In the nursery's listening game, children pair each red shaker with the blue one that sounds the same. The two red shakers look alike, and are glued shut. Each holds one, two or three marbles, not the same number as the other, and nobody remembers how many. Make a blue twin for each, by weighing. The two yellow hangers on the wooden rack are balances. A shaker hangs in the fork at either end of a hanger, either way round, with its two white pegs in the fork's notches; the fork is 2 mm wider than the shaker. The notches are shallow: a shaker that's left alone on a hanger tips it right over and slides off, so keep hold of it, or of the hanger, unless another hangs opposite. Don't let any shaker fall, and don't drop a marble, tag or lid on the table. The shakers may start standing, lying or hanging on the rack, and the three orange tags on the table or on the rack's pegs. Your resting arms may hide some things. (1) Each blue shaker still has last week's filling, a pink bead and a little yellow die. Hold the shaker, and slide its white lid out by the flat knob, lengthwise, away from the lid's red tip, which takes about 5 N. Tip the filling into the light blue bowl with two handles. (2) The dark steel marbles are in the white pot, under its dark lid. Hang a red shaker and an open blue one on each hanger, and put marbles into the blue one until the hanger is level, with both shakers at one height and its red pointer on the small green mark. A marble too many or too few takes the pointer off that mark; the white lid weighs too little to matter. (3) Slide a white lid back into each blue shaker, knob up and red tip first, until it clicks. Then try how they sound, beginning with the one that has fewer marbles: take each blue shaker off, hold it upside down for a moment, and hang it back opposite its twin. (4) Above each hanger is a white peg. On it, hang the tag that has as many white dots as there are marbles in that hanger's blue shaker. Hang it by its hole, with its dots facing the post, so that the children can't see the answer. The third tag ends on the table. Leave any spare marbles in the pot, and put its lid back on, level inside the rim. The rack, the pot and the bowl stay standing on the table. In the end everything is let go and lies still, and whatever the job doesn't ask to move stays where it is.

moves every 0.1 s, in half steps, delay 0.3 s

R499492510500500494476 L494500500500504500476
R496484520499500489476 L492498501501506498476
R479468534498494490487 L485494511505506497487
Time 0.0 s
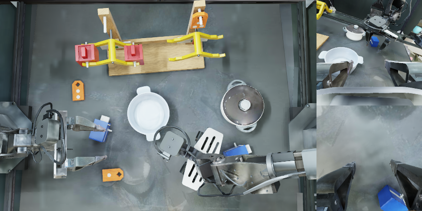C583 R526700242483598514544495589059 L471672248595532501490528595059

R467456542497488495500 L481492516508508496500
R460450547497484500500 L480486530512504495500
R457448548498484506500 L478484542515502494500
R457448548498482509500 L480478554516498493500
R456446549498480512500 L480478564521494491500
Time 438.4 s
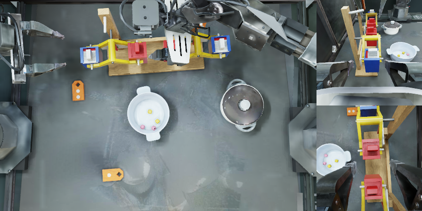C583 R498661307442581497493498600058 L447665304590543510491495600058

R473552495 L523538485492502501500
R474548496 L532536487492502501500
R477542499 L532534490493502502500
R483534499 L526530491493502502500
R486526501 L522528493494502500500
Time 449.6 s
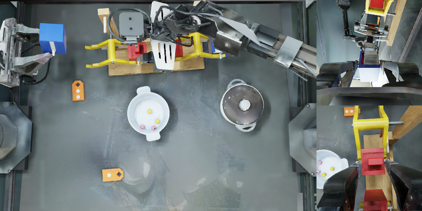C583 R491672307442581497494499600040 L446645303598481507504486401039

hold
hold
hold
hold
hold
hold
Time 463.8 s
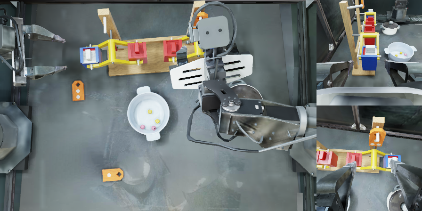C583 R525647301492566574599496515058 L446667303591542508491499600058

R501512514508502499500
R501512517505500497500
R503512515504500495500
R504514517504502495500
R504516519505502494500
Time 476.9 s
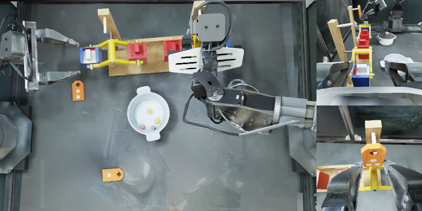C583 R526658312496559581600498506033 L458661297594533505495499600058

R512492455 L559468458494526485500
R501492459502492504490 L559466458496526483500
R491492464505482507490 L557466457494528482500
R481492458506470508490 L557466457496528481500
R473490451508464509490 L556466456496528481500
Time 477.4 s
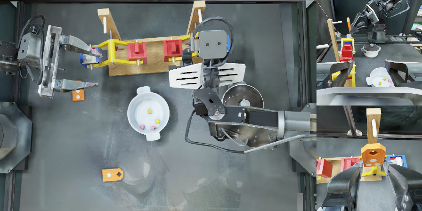C583 R525657303495559581600498508033 L471655289597522487512505599058

R468490442508458509490 L556464456497528476500
R468490439509458508490 L553462456498530475500
R469490434508456506490 L548464462499528473500
R469490432506456508490 L543466468499526473500
R470488433505454507490 L533472476499520476500
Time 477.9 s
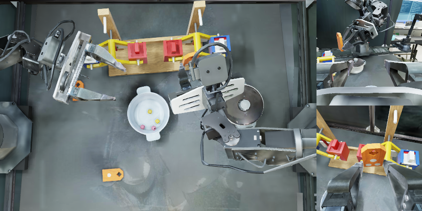C583 R519655292472554579595502532033 L484649279594508466534507594058

R470490433506454505490 L524476481501516480500
R471490439506456505490 L512482489503510487500
R476492445506462502490 L504486495504504493500
R481492458504470501490 L500488497
R482492469506474500490 L500492497
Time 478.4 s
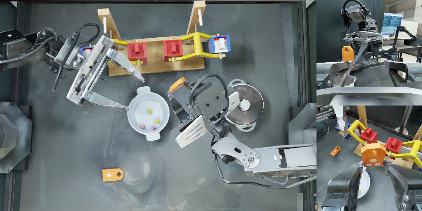C583 R512652277443549567578505562033 L491644274587493451549502587058

R484494476504478501490 L500492497
R486496483504482501490 L500492497
R490498487504484501490 L500492497
R494498492504488501490 L500492497
R496504499504490498490 L500492497
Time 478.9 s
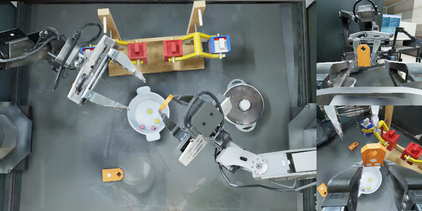C583 R506650269429545554563504578033 L492644273586491450550501587058

R495508503505490497490 L500492497
R493514505508490496490 L500494497
R494516510507492498490 L498494499
R498516509503496497490 L498494496
R501516508 L498494499
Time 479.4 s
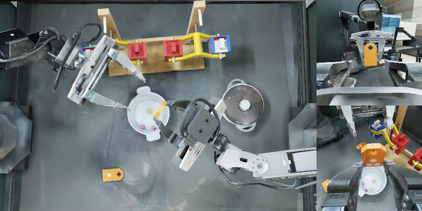C583 R503649266424543548554502584033 L492644273586491450550500587058

R505516510 L498494499
R504516508 L498494499
R505516510 L498494499
R505516510 L498494499
R505516510 L498494499
R504514508 L498494499
R505516510 L498494499
R505512507 L498494499
R503512505 L498494499
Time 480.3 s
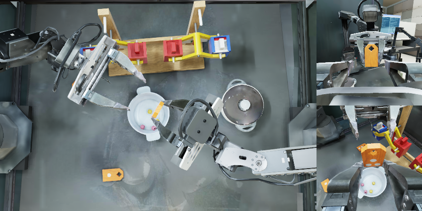C583 R502649266422542546551500586033 L492644273586491450550500586058

R503510505 L498496499
R503510505 L498496499
R503510505 L498496499
R503510505 L498496499
R503510505 L498496499
R502508504 L498496499
R502504501 L498496499
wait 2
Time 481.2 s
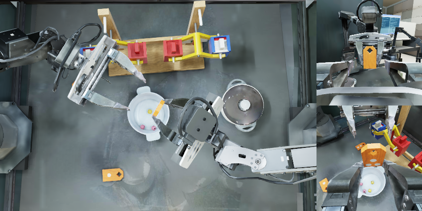C583 R503650267423543547552500586033 L492644273586491450550500586058

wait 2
L514500493
L529498485497500500500
L538496480
L537500481
L529506491
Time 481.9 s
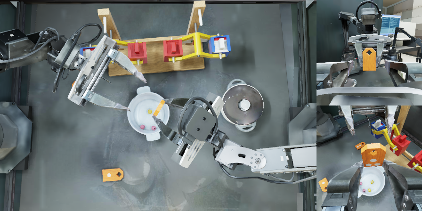C583 R503651267423543547552500586033 L493643272586491450550499587058

L525506495
L522506495
L521506494496498502500
L521506494
L521508497
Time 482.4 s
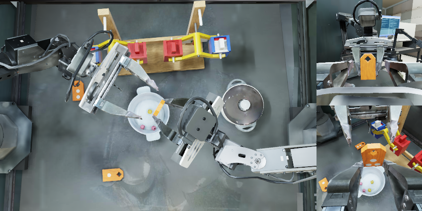C583 R503651267423543547552500586033 L499641268586490450550499586058

L519508496
L515508497
L510508501
L507508504
L506508505
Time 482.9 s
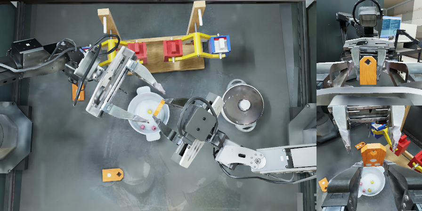C583 R503651267423543547552500586033 L502641266586489450550500587058

L505508504
L505508504
L503506503
L503506503
L503506503
L503504503
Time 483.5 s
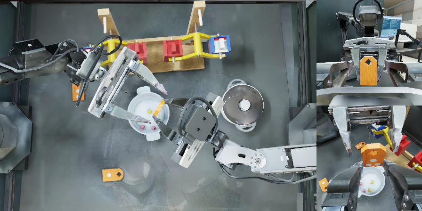C583 R503651267423543547552500586033 L503641266586489451550500587058

L503504503
L503506503
L502506501
L502506501
L503506503
L503506503
L502504501
L502504501500500500460
L502504501500500500460
L502504501499500502460
L502504501499502502467
L502504501499502502467
L502506501499500502468
L502506501
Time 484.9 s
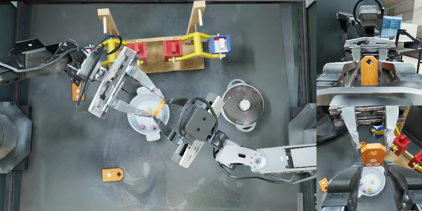C583 R503651267423543547552500586033 L503641267586489451550500587033

L500506500
L500506500
L500506500
L500506500
L500506500
L500506500
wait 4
R498498499502500501521
R498498499502500501521
R498498499500500500518
hold
hold
hold
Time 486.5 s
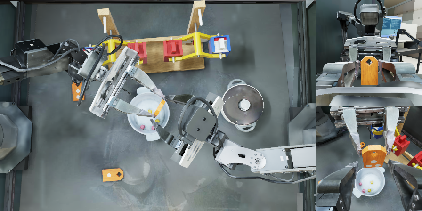C583 R503651267423543547552499586051 L503642267586489451550500587033

hold
hold
hold
R504496498
R508492496
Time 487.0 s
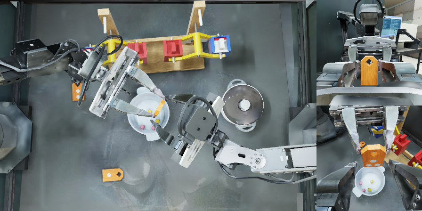C583 R503651267423544547552500585053 L503642267586490451550501587033

R509490492
R511488491
R508490491
R506494492
R505496494
R505496494
R505496494
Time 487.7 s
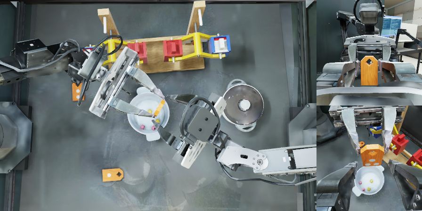C583 R504650267424544547553500585053 L503642267586490451550501587033

R505496494
R504498495
R504500498
hold
R516492490
R531484482
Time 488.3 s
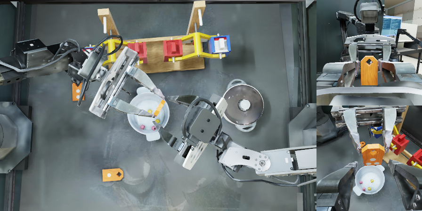C583 R504650266423543547552500585053 L503642267586490451550501587033

R542478472
R546478473
R540468484497494500500
R535460499494490500500
R533448510496488505500
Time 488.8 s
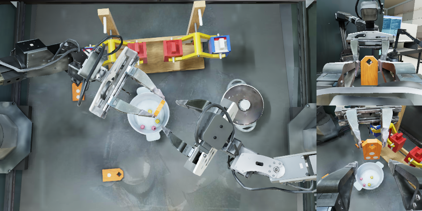C583 R510646263423543547552500585053 L503642267586490451550501587033

R535446517498490509500
R524456512507496511500 L500502497500494497490
R510468506514502512500 L501504496500486494490
R500488500512502505500 L499508489496476492490
R497500497507500501500 L499512483493470489490
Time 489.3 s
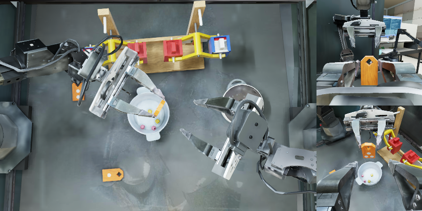C583 R518635263418540541545502589053 L503642267587489451549501587033

R497504500 L494514485495464488490
R497506500 L492516491495460488490
R496506499 L487518502496456489490
R496506499 L485520508498456490490
R496506499 L483518520502454494490
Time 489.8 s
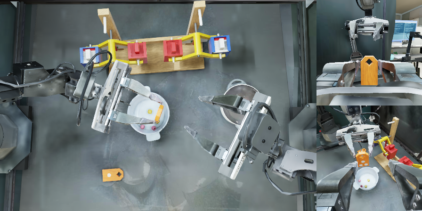C583 R519632263417535544546498589053 L503644264593481470531500595033

R496506499 L482516527504454495490
R496506499 L480514533507454498490
R496506499 L480512536508456499490
R496506499 L478510539510456501490
R496506499 L477512543512456502490
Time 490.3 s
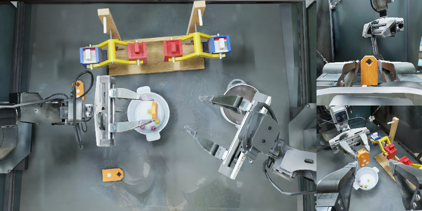C583 R519632264417535544546498589053 L500647267597475502497496600033

R497506500 L477510543513456503490
R498506499 L478514544513456506490
L478516542512458508490
L478514542511458509490
L481510541512458510490
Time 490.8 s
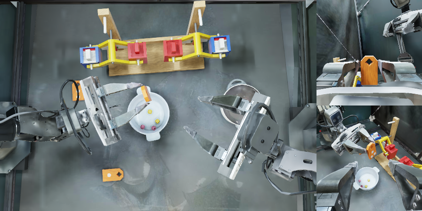C583 R519632263417535543546499589053 L495648276590472533463488592033

L482504540512458510490
L480502539509456511490
L479502537509456511490
L479504534508458512490
L479502534507458514490
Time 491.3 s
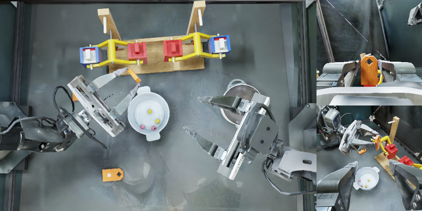C583 R519632263417535543546499589053 L490649285578473556438478575033

L480500530504458514490
L481500529501458514490
L481500526501458514490
L479500524498458514490
L480502520496460515490
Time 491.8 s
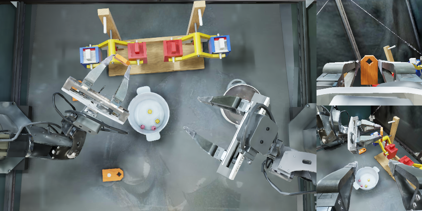C583 R519632263417535544546498589053 L483648295554477581418467546033

L482500519494460516490
L484500515491460516490
L486498514490462515490
L490500512488466514490
L492500512488470511490
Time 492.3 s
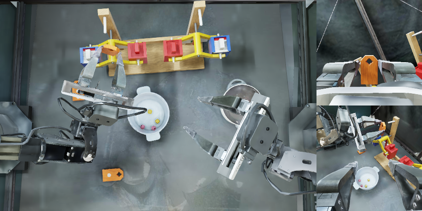C583 R519632263417535544546498589053 L477648301527484595411458518033

L497500510491476508490
L498498509492482506490
L500498513496490505490
L503500518
L506502515
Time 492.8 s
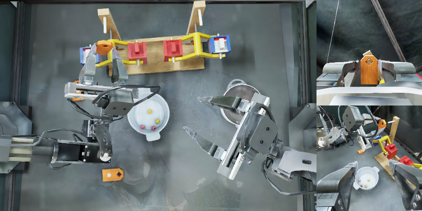C583 R519632263417535544546498589053 L474647302505495600413450502033

L506500518
L507500516
L508500515
L507498511
L508498506
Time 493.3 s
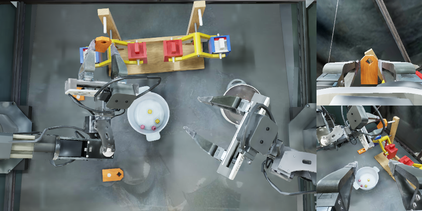C583 R519632263417535544546498589053 L473648304502497600414449500033

L506498505
L506500505
L506500505
L506500505
L506500505
L506498505
L505498504
L504498501
L504500501
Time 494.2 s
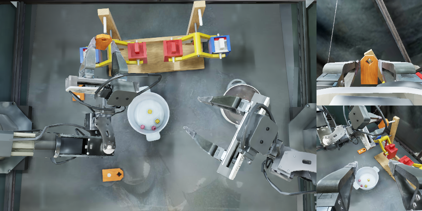C583 R519633263417535544546498589053 L474648306502497600414449500033

L504500501
L503498503
L503498503
hold
hold
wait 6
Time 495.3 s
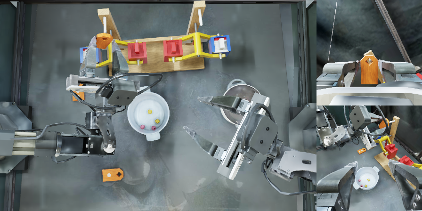C583 R519633263417535544546498589053 L474648306502496600414449500033

L500502503
L500502506
L499504510
L498504512
L498506512
L497504513
L497506516
L497506516
L496506517
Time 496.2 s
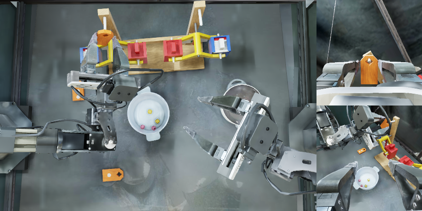C583 R519633263417535544546498589053 L474648309502496600414449500033

L496506520
L495508522
L496508520
L496508515
L497508510
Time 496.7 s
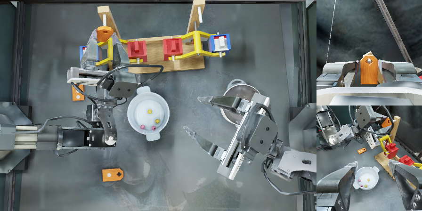C583 R519633263417535544546498589053 L474648311502496600414449499033

L496510507
L496510507
L498508506
L498508506
L498508506
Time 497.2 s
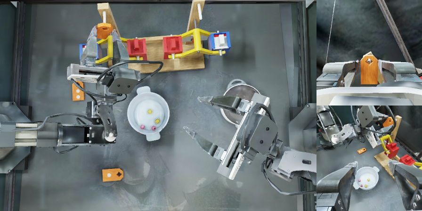C583 R519633263417535544546498589053 L474648312502496600414449499033

L498508506
L498508506
L496508505
L496506505
hold
L500498494
L498498493
L498498493
L498498493
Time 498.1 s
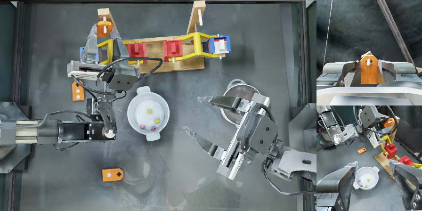C583 R519633263417535544546498589053 L474649314502496600414449500033

L498498493
L498498493
L500496494
L500496494
R500502497495502496500 L500496494501500498516
R500504494494504492500 L500496494501500498516
R493500486497498485500 L500496494501500498513
R487498478502490479500 L500498494
R473506467501484477500 L499498483
R464512459501482477500 L499498473
R459518452497484482500 L500500460
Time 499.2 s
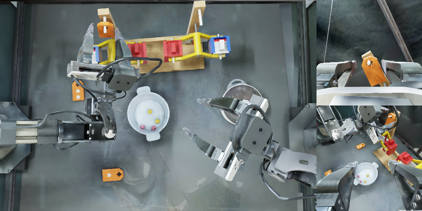C583 R519635262420542543546495589053 L474649314502496600414449500047

R457520448492484485500 L501502449
R457524445488486490500 L501502446
R457524445487488491500 L501502446
R458524444487490494500 L501508449493508499509
R458526444485490496500 L506514450488516498509
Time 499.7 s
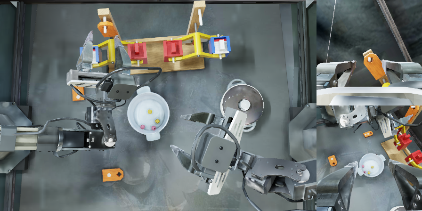C583 R512641254424556534533488594053 L473649308502496600414449499047

R464524446484492497500 L505520444481524494505
R467522449484494497500 L503522437477528493500
R477508465490496499500 L500524432474532494500
R487492481493498502500 L498528428474532494500
R493484489 L497530426474532496500
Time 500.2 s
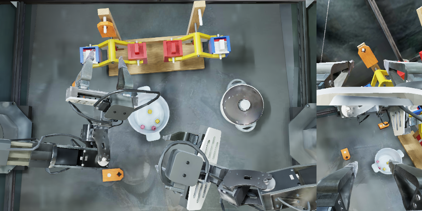C583 R504650244427564524527495596053 L475653298512503599414450512056

R495482493 L495532428474532496500
R494482495 L491532430474530499500
R494480495 L489534430474528499500
R494480495 L486534430476528501500
R495482496 L484534429476528501500
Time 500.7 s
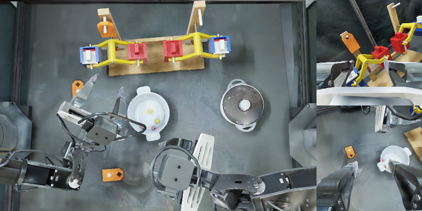C583 R502652241428566521527498596053 L475661284535522591420457541056

R497482495 L483536430476528501500
R497484497 L483536430476528501500
R497484497 L480536431476528503500
R498486496 L476536432478526505500
R497486497 L473534433479526506500
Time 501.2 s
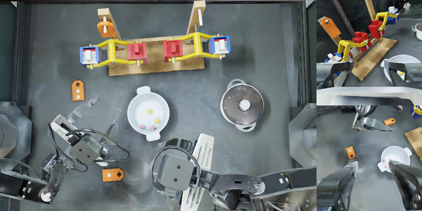C583 R502652241428566521527498596053 L472669269553537576431466564056

R497486497 L472536431479526506500
R497486497 L470536433478526507500
R497486497 L470536433479526509500
R497486497 L468536436479526509500
R498488499 L466534435482526509500
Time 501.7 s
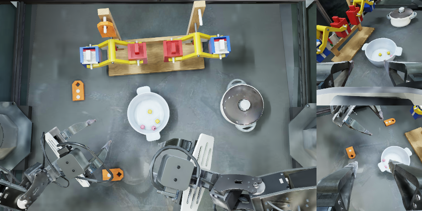C583 R502652241428566521527498596053 L467677255564551557446477581056

R501490498 L465534436482526509500
R500490500 L463534435482526511500
R500490500 L462534436482526511500
R501492498 L462534436484528513500
R500492500 L462534436487530512500
